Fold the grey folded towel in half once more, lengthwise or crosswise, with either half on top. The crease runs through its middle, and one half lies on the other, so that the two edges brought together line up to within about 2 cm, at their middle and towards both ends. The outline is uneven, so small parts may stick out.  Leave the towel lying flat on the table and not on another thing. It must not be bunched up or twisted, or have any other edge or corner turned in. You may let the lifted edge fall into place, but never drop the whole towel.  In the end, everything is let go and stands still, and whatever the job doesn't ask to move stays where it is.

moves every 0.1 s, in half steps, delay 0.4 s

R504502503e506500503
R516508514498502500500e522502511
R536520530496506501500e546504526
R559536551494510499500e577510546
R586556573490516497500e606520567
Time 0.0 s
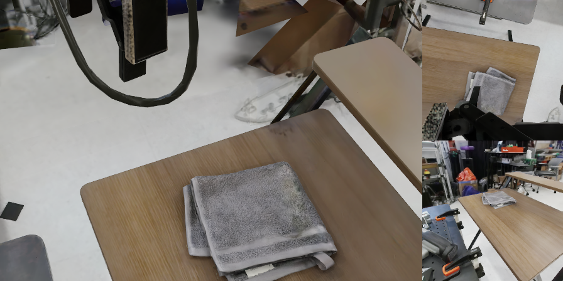C547 R475581353489599507443489582090e388501276

R605578591486518498500e631532588
R617602606483522496500e649550605
R624628617481524494500e657572623
R627650624481526492500e657594633
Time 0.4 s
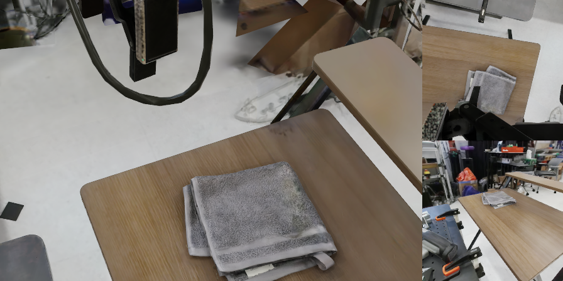C547 R478584357489599506445489583090e392502279

R622672627479526493500e650616642
R613688626478526489500e638638643
R603700622480526486500e620654642
R588706614480524485500e600666634
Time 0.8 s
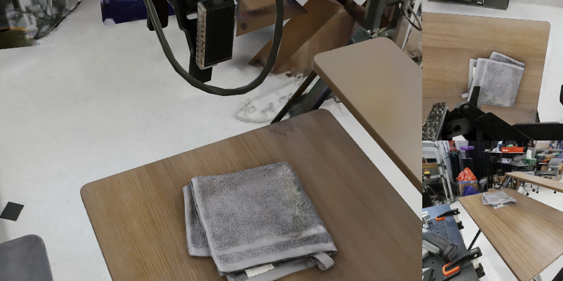C547 R493601372491600499455497589090e412510293

R574704601482522482500e579670623
R560692587484520482500e559668607
R548674572485518482500e540658592
R538648558487514481500e526640573
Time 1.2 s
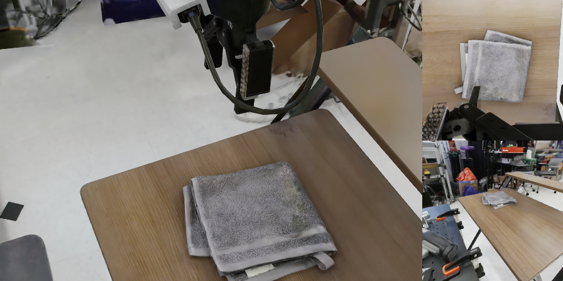C547 R504626386494599491464506593090e428524309

R532614544490512483500e515614554
R528574533494508485500e507582537
R527534521496506488500e503550524
R526508511497504490500
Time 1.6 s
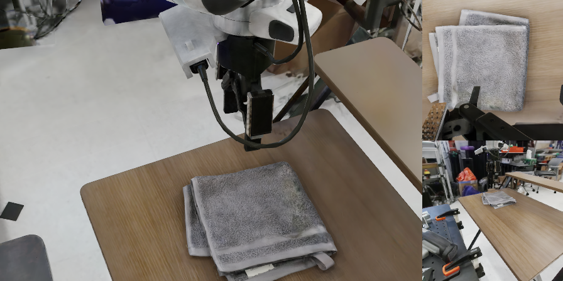C547 R509656397498599483473516595090e437545323

R523494505497502492500
R516492502497502494500
R512494498497502494500
R508498497496502497500
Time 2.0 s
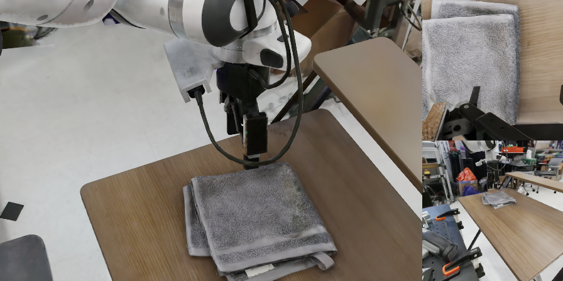C547 R510669402502598480477519595090e438557329

R505500495
R503502496
hold
hold
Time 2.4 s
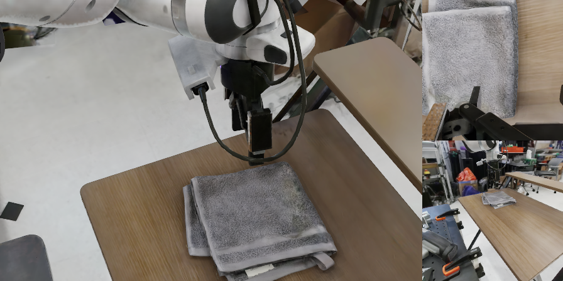C547 R512668403504598481478519596090e438558329

hold
hold
hold
hold
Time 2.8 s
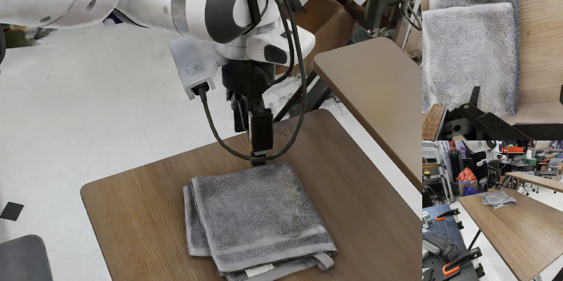C547 R513668402504598480478521595090e438559330

hold
hold
R498516498500498500486
R497530496500498500486
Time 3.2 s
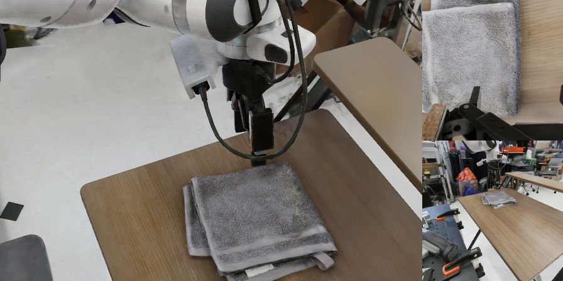C547 R513668402504598479478521595090e438559330

R497544496500498500474
R500550498502498500485
R504546501504498497474
R507538505506498497484
R509524507505498495488
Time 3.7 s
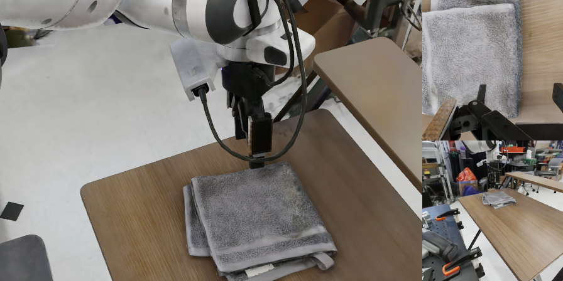C547 R512670401504598478478522595076e438560330

R509516509506498497495
R509508509506498497460
R509506511506500497460
R509504511506500497460
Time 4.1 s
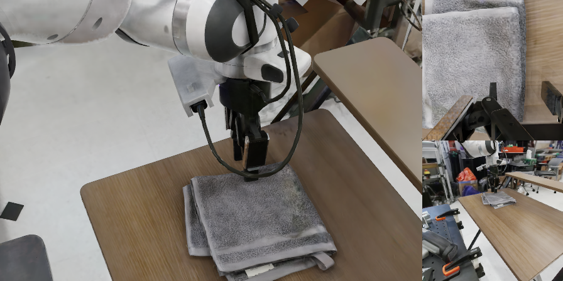C547 R511676400503597477478523595050e439562330

R509504511506498497463
R507506509506498497473
R505510505504498497483
R503514504504498497490
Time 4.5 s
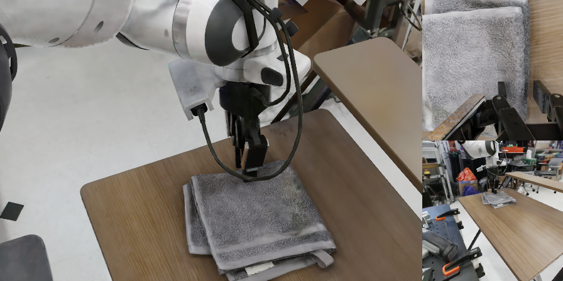C547 R511676400503597477478523595028e439563331

R502512502504500499490
R500510500502500500490
R500508498
R500506498
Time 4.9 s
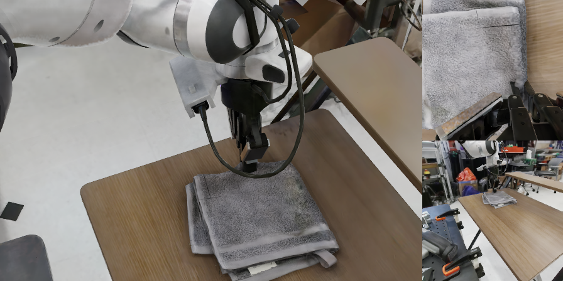C547 R512676401504598478478522595010e439563331

R500504498
R500504498
R499482494
R499460492502500502491
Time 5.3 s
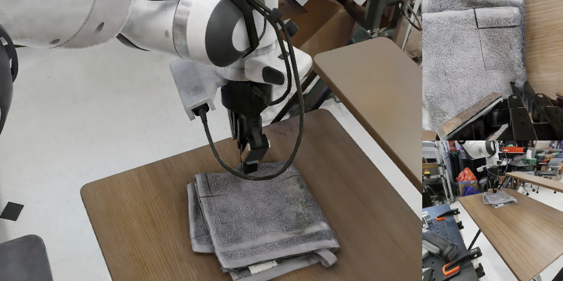C547 R512677402505598479477521595010e439563331

R502438482506500503491
R503418473513500504491
R501402460517500506491
R493394450521498509491
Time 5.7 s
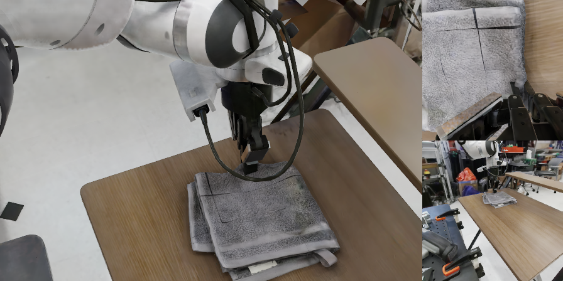C547 R513677402505598479477521595010e439563330

R484404452520496512491
R476416457520496512491
R470438472513496510491
R466456486509496509491
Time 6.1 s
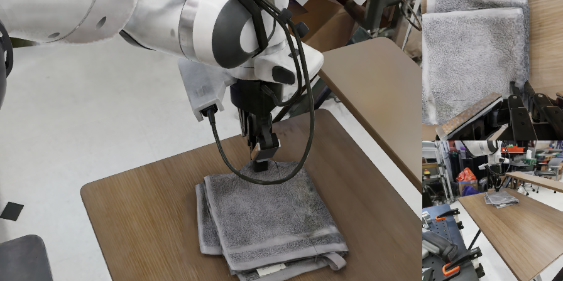C547 R517671399506599484479517596010e440557327

R467466496505496507491
R470472504505494507491
R474472505505496505491
R480470505505496505491
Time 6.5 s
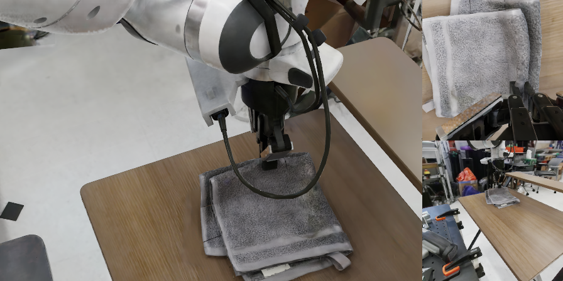C547 R518663393504600492479509597010e441547320

R484470502503496504491
R490474501
R494486497
R496498497
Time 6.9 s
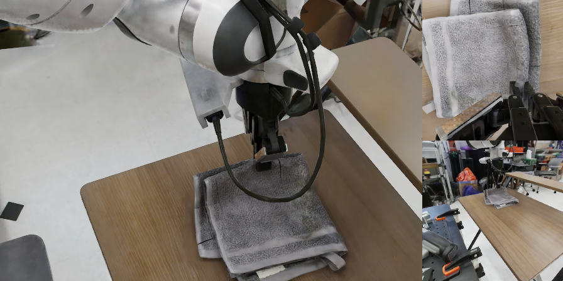C547 R516663392503600493478508597010e440544319

R497504496
R499508496
R502506498
R502504500
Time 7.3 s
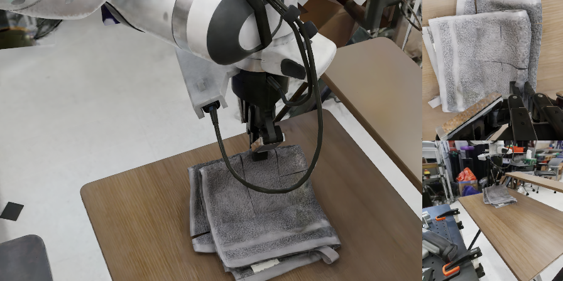C547 R515659393502600495477506597010e439541318

R502502502
R503502504
R505502505
R505502505
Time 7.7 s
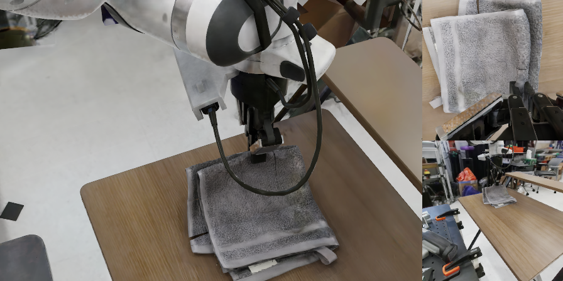C547 R514659392502600494477506597010e439541317

R505502505
R505502505
R505502505
R504504503
R504502501
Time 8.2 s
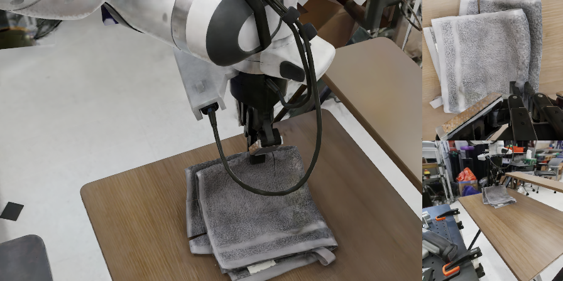C547 R514659392501600494477507597010e439541317

hold
hold
hold
hold
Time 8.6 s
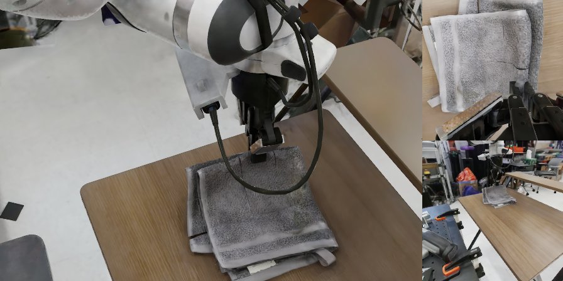C547 R514659393501600494477506597010e439542318

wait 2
R502484484510500503491
R506470469519500506491
R511454446531500508491
R512442426541500509491
R510446408545502508491
R505454397545502506491
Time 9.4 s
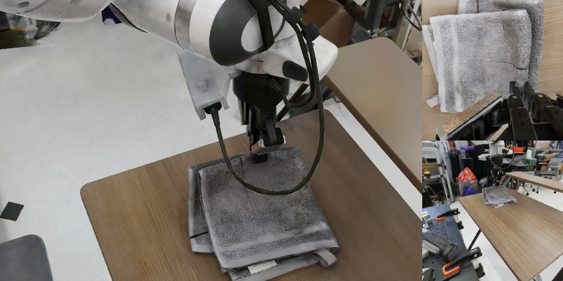C547 R515659393501600495477505597010e440541316

R493470418533500502491
R489488419531500502491
R488500423533500502491
R488504439528500500491
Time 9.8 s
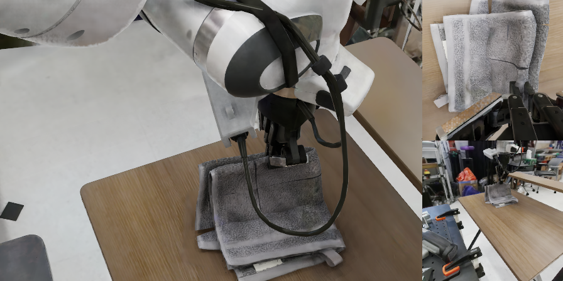C547 R520654384494599513478486596010e443536306

R497516428530502500491
R502524423533502502491
R500520437526504501491
R506534439528504500491
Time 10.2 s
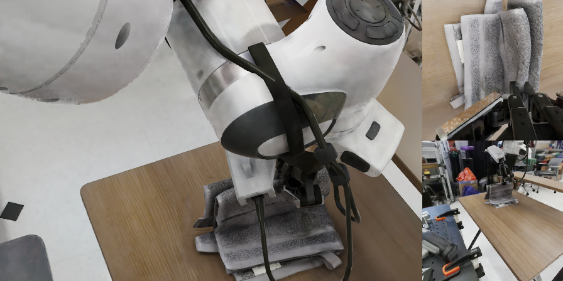C547 R521653372489594531478467592010e445531292

R509544444530504500491
R506554457530504500491
R507558463528504500491
R505552475522504499491
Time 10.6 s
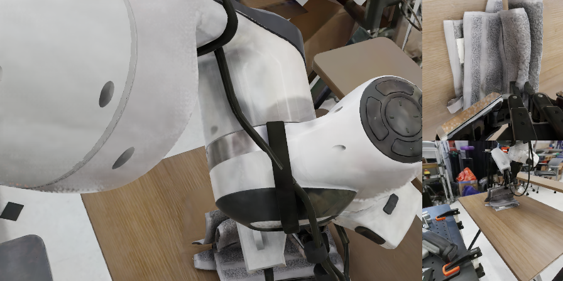C547 R522655363486589543479455587010e448531283

R505544489516504500491
R504530499510504499491
R503524506504504497491
R501516508501504496516
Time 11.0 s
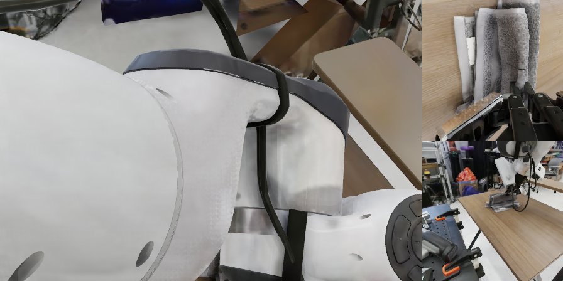C547 R523663355484581556481441579010e452536273

R505510505501506496516
R506506503499506496516
R508506499499506496507
R508506499499506496500
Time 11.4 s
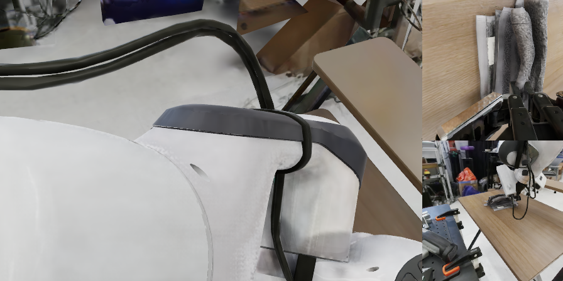C547 R523666354483579559482438576010e454540269

R504506497
R500506498
R496504499
R494502499
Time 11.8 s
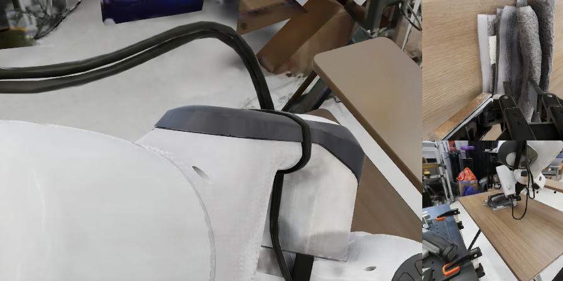C547 R523666355484578560482438576026e455540269

R494500499
R496498499
R499484492498498498517
R502468486496498499517
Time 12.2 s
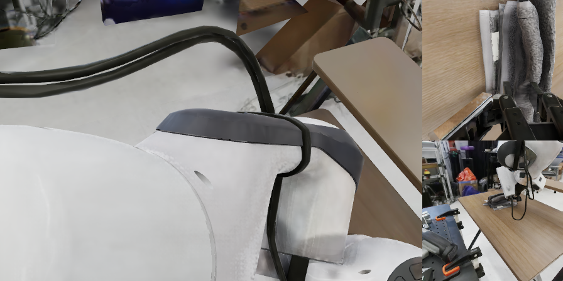C547 R524667355486579560483438577026e455541269

R503442477485500496533
R504416471475500495523
R498390472461500493536
R490372473449500493530
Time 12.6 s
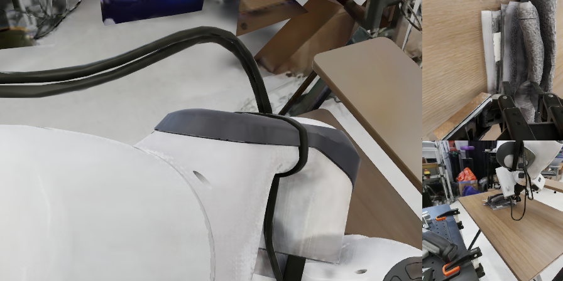C547 R524667355486579560482438577032e454540270

R482370482440500492532
R476372489436500492523
R476398489443502493513
R480424486451504494500
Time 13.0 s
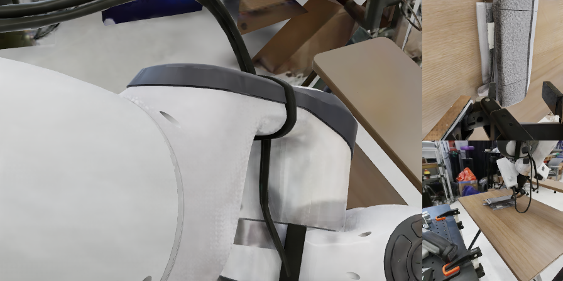C547 R527658354490583554480445581063e450534273

R491458477466506498500
R498482470476506501500
R503496465484506504500
R506500467486504504500
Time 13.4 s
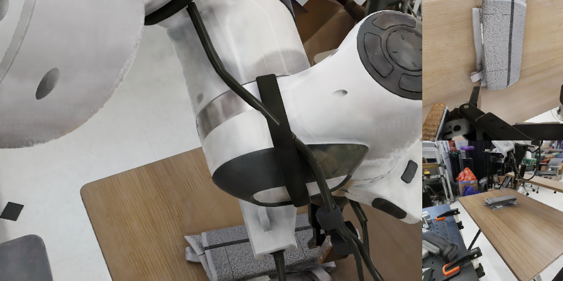C547 R524639358495595530475470592090e438522283

R504498471488504504500
R503496477488504504500
R502494486490502503500
R501494494494502501500
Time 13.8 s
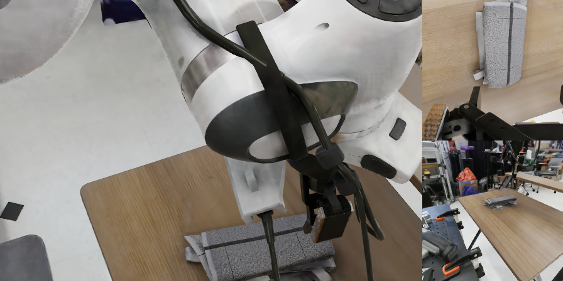C547 R523637357496597525476475594090e435519285

R502496500
R500498500
hold
hold
